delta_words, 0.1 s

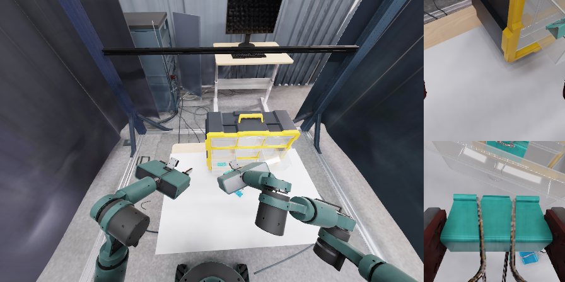R 75 523 257, -22 84 50, 91 0 41, 40. L -115 488 268, 35 64 68, 89 0 -46, 62. Base. Camera 754, 0 78 63, 100 0 0

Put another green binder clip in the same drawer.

R left 5 up 10 near 1 tipaway 0 close 12 L right 0 tipaway 0 open 1 B500500503
